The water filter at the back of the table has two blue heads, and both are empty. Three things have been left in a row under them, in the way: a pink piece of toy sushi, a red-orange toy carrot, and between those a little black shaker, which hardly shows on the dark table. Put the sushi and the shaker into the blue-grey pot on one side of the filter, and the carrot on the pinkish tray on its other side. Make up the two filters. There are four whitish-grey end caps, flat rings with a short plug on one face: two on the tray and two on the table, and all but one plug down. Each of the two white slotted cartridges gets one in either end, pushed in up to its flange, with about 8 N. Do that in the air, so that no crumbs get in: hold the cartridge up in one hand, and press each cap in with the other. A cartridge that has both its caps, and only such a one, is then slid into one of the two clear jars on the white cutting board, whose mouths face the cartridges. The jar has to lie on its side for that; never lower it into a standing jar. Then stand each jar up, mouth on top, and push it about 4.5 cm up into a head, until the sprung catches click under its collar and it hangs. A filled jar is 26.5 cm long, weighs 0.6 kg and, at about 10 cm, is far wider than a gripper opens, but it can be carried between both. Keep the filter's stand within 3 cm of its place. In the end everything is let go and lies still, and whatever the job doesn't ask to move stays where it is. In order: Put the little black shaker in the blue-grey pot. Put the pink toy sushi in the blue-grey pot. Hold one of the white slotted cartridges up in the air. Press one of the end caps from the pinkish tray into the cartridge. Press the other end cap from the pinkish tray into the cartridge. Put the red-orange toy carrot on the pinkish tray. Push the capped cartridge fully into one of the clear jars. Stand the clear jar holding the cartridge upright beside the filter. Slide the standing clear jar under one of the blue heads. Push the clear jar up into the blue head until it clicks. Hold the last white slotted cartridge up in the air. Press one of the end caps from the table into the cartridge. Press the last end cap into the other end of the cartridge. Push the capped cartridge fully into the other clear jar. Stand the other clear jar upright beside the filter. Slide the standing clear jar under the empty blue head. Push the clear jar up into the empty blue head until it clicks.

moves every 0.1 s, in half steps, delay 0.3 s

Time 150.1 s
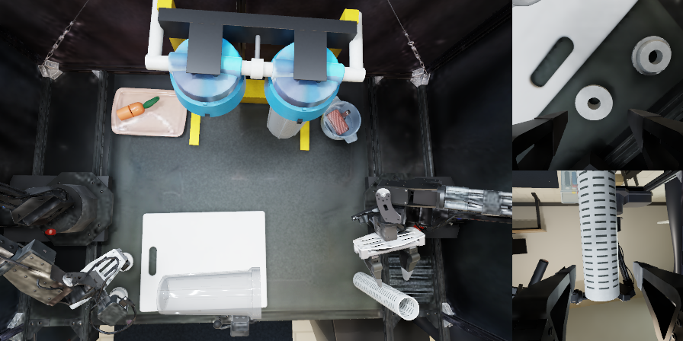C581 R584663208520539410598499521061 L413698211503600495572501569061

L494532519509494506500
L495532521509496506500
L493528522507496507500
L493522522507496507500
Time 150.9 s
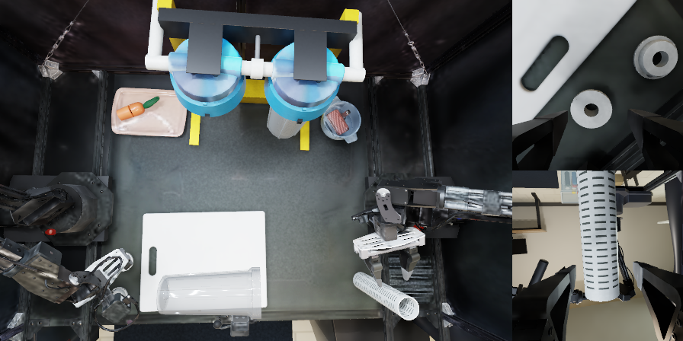C581 R584663208520539410598499521061 L412702210503600495572501569061

L495512518506496505500
L499508513505496504500
L500504507
hold
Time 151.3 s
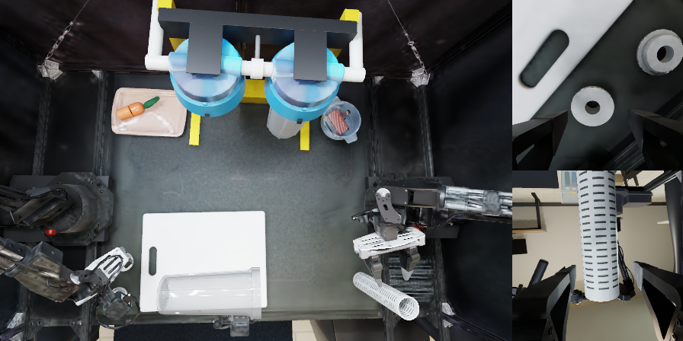C581 R584663208520539410598499521061 L412703212501600498572501570061

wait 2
R501504487
R500510476 L500502500
R506516462 L502504499
R509518453 L502508499
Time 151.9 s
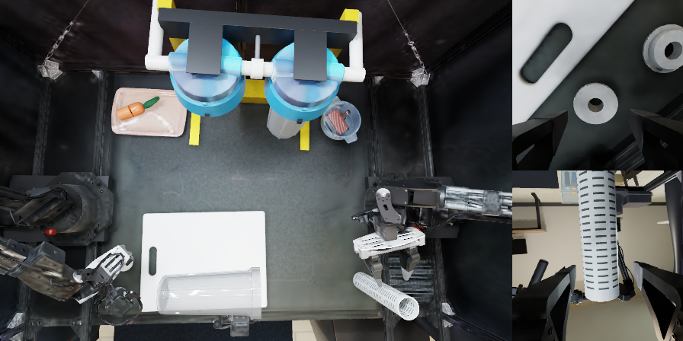C581 R584663207519539410598499520061 L412704213500600499571501571061

R510518454 L502512499
R511516459 L502516499
R510516464 L500520500
R507514468 L500520500
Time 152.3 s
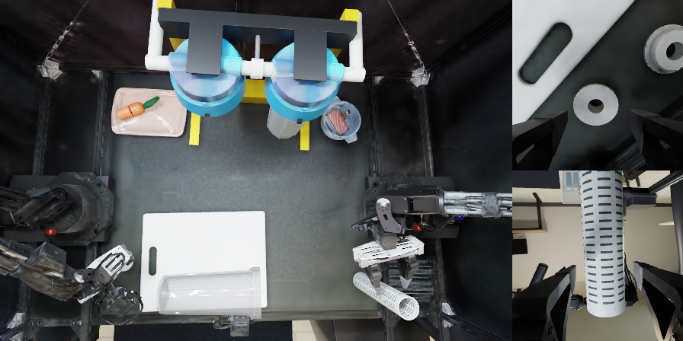C581 R584666201519539410598500521061 L412705213500600499571501571061

R507510478 L500516500
R504506488 L500512500
R503502493 L500506500
R502502496
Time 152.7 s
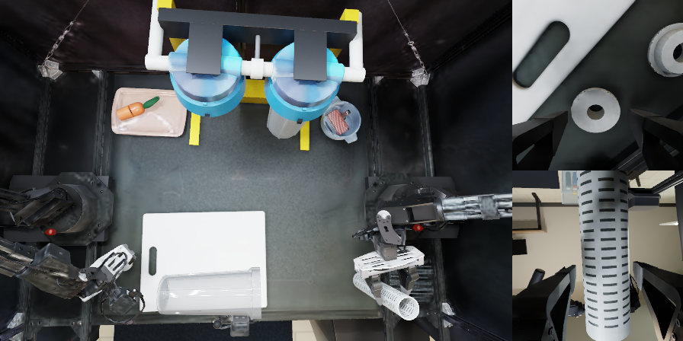C581 R586668196519539410598500520061 L412708213500600499571501571061

R503502498500498500470
R503502498502498499470
R503502498502498499481
R503500498500498500483
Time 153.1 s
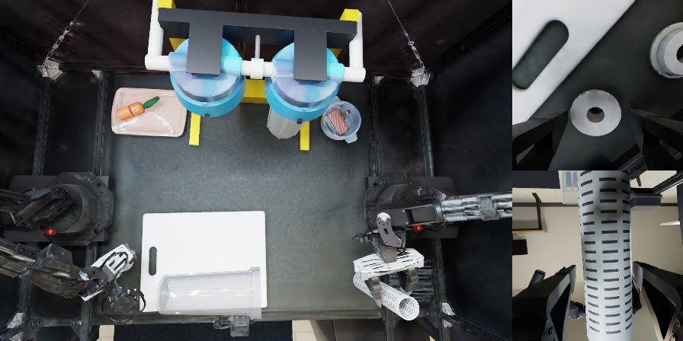C581 R585669195519539410598499520049 L412709213500600499571501571061

R503500498500500500483
R502500499500500500483
L501500502500500500473
L500500500500500500473
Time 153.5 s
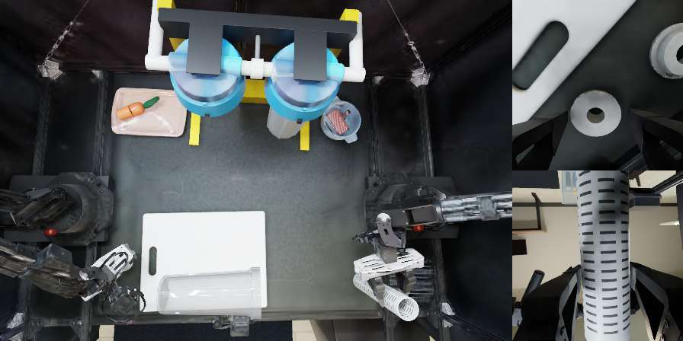C581 R586669195519539410598500521048 L412709213500600499571501571061

L500502500500500500484
L500500500500500500485
L500500500500500500485
hold
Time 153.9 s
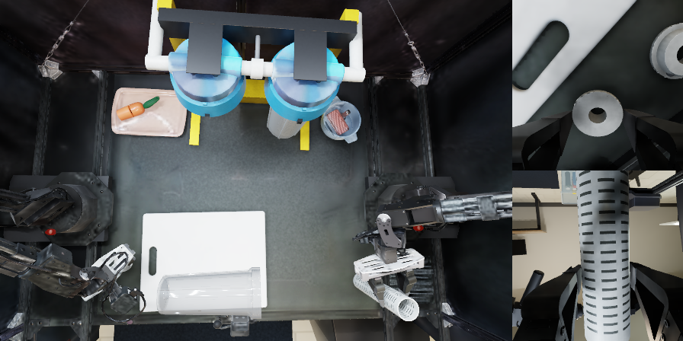C581 R586669195519539410598500521048 L412709213500600499571501571050

hold
R498490501
R497480499
R492456498 L500498500
R484438499 L500494500
R486444497 L500494500
R486446497 L502470499
R484444499 L503446498
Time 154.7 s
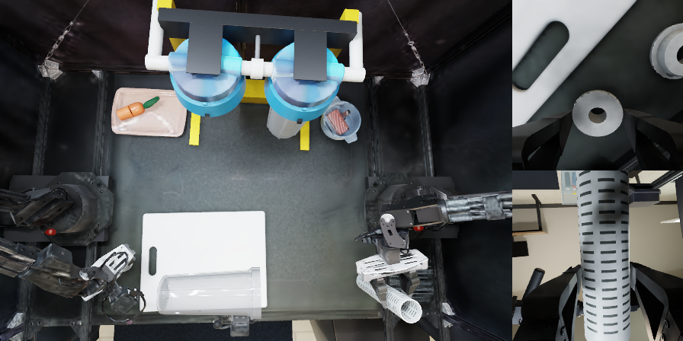C581 R586663195519539410598497520048 L412709213500600499571501571050

R487458499 L505448497
R492474498 L507462493
R492484498 L506474491
R492486498 L507476493
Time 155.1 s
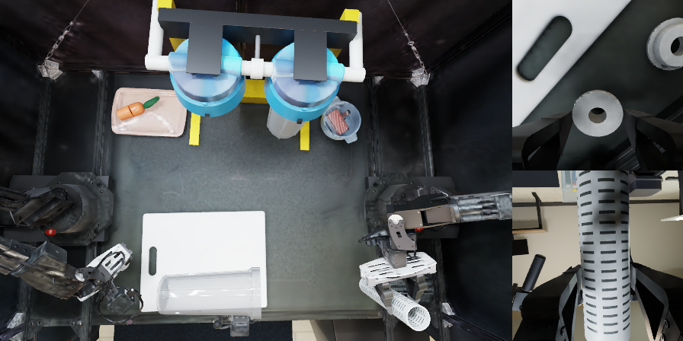C581 R584656194519539410598497520048 L411703214499600500571500571050

R492488498 L506476491
R492488498 L506482491
R493490500 L506488491
R494490499 L506492491
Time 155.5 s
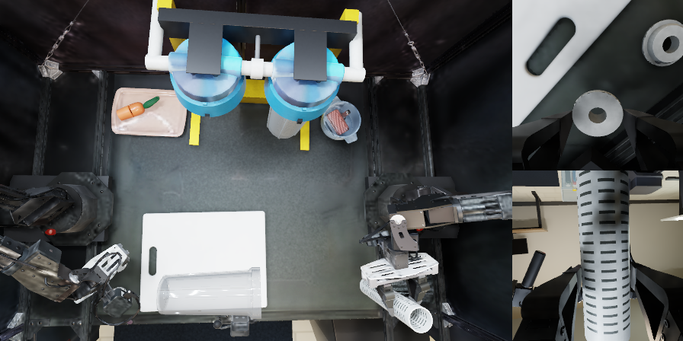C581 R584655194519539410598498520048 L411700214499600500571500571050

R494490499 L506492491
R494492499 L506492491
R494496499 L506492491
L505494494
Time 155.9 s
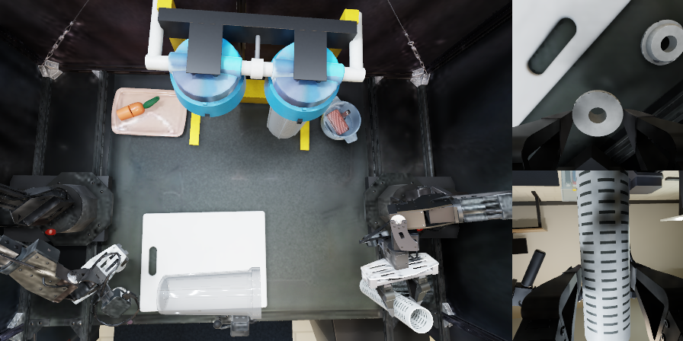C581 R584654194519539410598498520048 L411700214499600500571500571050

L504496495
hold
hold
hold
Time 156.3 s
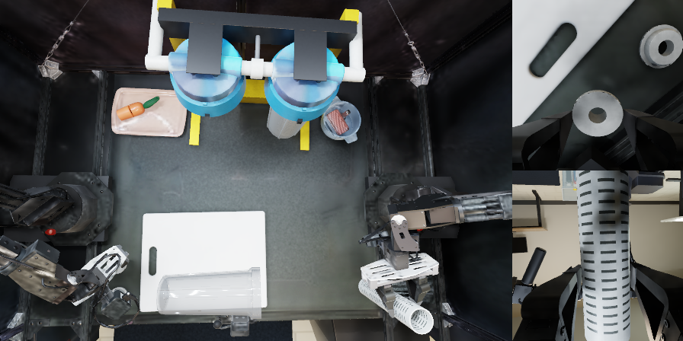C581 R583654194519539410598499520048 L412699213500600499571500571050

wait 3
R490500500501506494490
R483502500504512488490
R467504498507522478490
R457504498508530473490
R450506498507534471490
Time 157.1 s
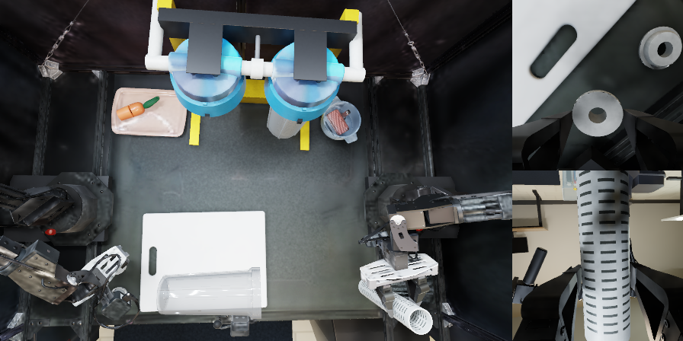C581 R582654194518539410598496518048 L412699213500600499571500571050

R448506499506536469490
R448506502506536469490
R446506503506538469490
R446504506503538469490
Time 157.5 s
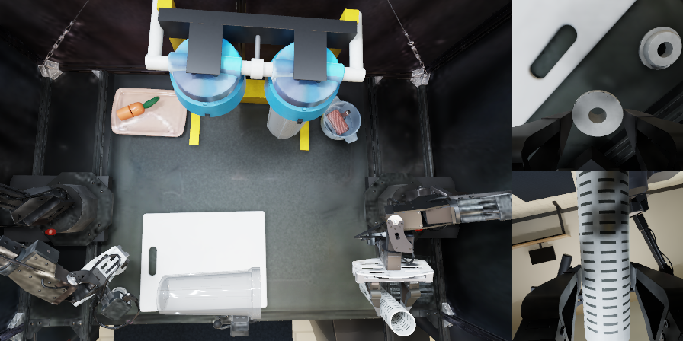C581 R575655194508541409598478499048 L412699213500600499571500571050

R446504506503538469490
R445504508500538468490
R446504510500538468490
R447504512498538470490
